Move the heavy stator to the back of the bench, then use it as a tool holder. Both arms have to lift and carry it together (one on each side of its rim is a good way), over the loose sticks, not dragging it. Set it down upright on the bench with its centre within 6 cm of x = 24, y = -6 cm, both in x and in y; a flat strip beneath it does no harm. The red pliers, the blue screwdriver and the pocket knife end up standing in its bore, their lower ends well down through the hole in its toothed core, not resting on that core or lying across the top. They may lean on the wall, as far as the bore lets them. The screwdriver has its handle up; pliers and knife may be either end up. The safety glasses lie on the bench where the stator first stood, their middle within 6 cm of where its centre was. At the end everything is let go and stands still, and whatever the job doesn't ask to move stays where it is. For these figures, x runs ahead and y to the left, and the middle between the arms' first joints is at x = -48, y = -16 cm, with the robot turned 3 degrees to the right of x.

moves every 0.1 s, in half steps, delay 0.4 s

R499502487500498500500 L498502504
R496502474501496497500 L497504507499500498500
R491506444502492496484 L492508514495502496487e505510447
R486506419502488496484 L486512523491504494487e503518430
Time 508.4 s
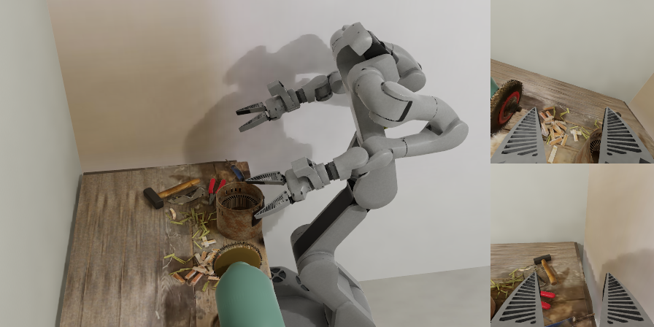C534 R490763710408538490490501599119e652718706 L502759582407535491479468593119e664718614

R482508393503482493477 L478516540489508493479
R477508377505478492485 L477522543486508490485
R474508372504478495475 L472528549485508488471
R473508375504480495484 L468528554483510487479e445574447
R474512377504480495486 L468532551483510487485e436576451
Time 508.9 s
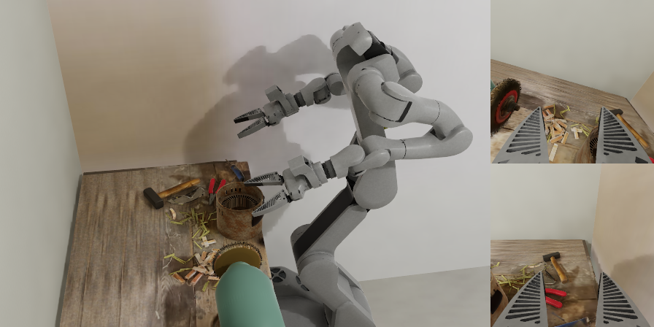C534 R489766697410541484483501599097e649723709 L500761585408538490479473594101e663721606

R471512376504478495494 L469534548483510487495
R471518383504480495500 L474532538484510489500
R470518389505482497500 L478530528487508491500
R476522409503484498500 L484528520490506492500
R480524430502488499500 L490524514491506494500
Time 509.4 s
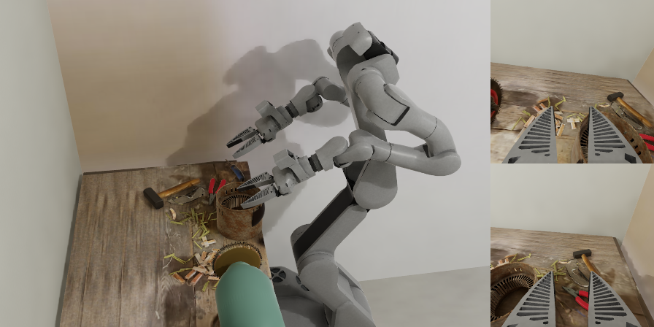C534 R485770663418548469465501594062e632743712 L494769597413548491483488598062e652736596

R491522451501490497500 L493516507493504497500
R496514464501492497500 L496512505
R498506482e494500487 L498506501
R502502489e504498491
R502502496
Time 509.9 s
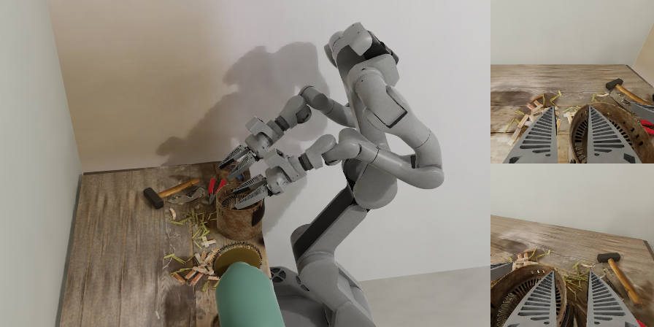C534 R480776641425552459452500588060e614754706 L490776603416553491489498599060e641746593

R504504495
R504504495
R504504495
R503504498
R503502498
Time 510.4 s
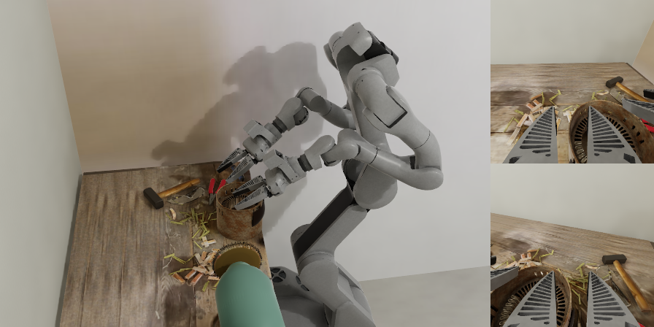C534 R479777638426552458450500587060e611755704 L490778604416553491489499599060e641746592

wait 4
R500510500 L501510502
R500518500 L501518502
R500530500 L503534501
R498538504 L504544500
R499542506 L506548501
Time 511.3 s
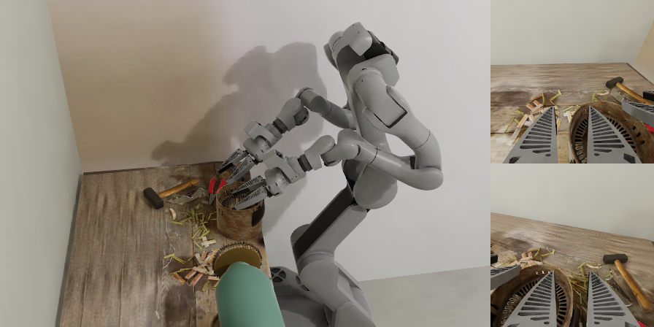C534 R479778637427553457450500586060e612755704 L490778604416553491489499599060e641746592

R497542507 L505546504
R497536507 L505540504
R495528508 L505534504
R494516506 L505524504
R494510506e510496496 L503516505
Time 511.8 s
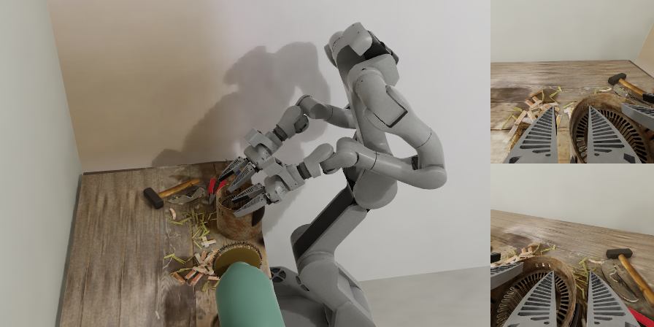C534 R480786636427553457449500586060e615753706 L489786603415553490489500599060e643744591

R493504507 L502508503
R494500509 L502504503
R492496510 L502502503
R492496510 L502502503
R491496508 L502502503
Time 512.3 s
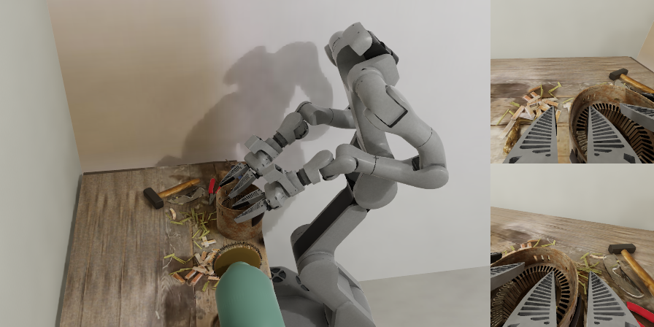C534 R481792636427553457449501586060e617753706 L490791603416553491489500599060e644743591

R491496508
R494496506
R495496503
R498498501
hold
hold
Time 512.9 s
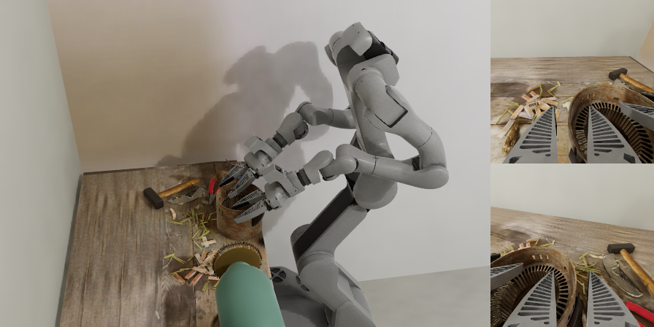C534 R480792637427553457450500586060e618752706 L490792604416553491489500599060e644743591

R498500501498500501460 L500500500499500498460
R498500501498500501460 L500500500499500498460
R503504498499500498460 L499500498500500500460
R504504500499500498485 L499500498500500500485
R503504501502500499490 L499498498500500500488
R503504501502500499490 L500500500500500500488
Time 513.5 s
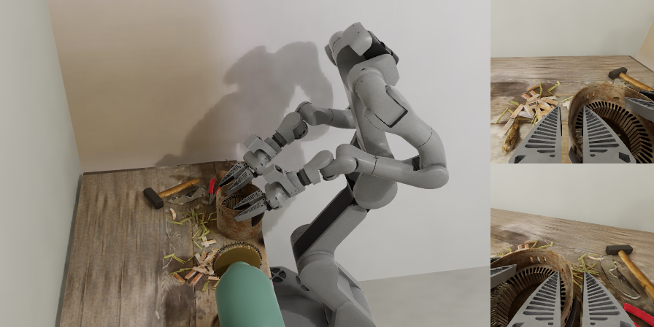C534 R479791637426552457450500587028e618752706 L490792604416554491489500599027e644743591

R501504502500500500490 L500500500500500500488
R501498502 L500494500
R503494501 L499490498
R501480502 L499476498
R498466501 L497464499
R486452497 L486450497499500503490
R476436492 L477440493499498506491
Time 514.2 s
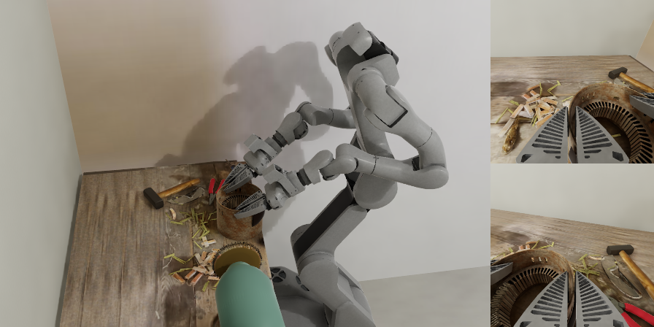C534 R480791637426552457450501586011e618752706 L490792604416554491489500599013e644744591

R450436484497502507490 L451442486500498507491
R431446477497500507490 L432450479499500506491
R407454469497500507490 L407458473
R392458467496500505490 L392464471502498506491
R383462468496500505490 L384470469502498506491
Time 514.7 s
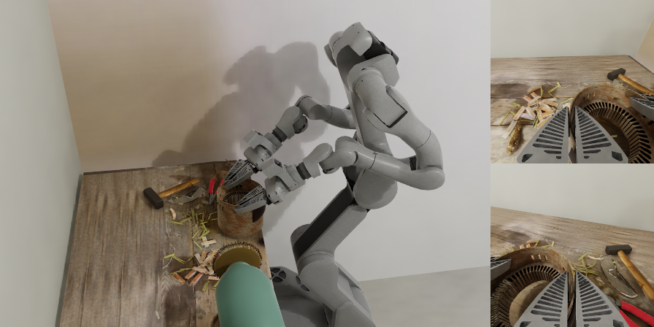C534 R479787638428555458450500587011e613754704 L490787604418556492490500599010e639747592

R382464466495500508491 L383470468500500507491
R383468465495500508491e405492451 L383472468500500507491
R383468465497502507491e406486453 L383474468499500506491
R382466466497502507490 L382472470499500506491
R383466465495500508490 L381472469500500507491
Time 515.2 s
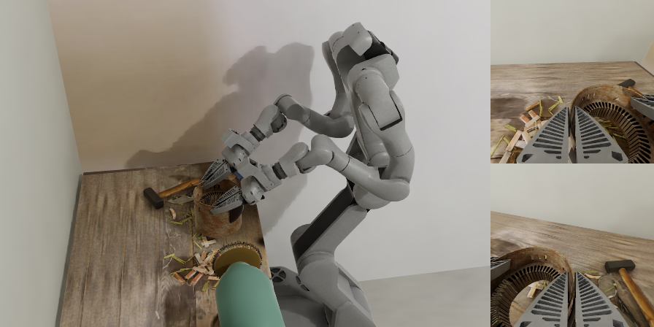C534 R458784632428556458450500587010e591758694 L469784598418556492490500599010e615758593

R382466463495500508491 L383474468500500507491
R382466463495500508491 L382472466500500507491
R385464464495500508491 L384470467500500507491
R390464465495500508491 L388470469500500507491
R407474469497500507491 L405480473500500507491
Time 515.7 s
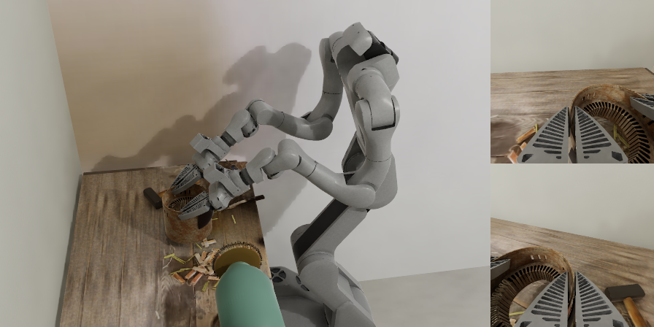C534 R433785625428556459451500587010e568755684 L443785591418557492491500600010e588761589

R421480472497500507491e438472499 L421486476498500508491
R446492478497500507491e457486511 L446498482498500508491
R461498487498500508491 L462504489500500507491
R476500489497500507491 L477506493
R485496491497500507491 L484502494
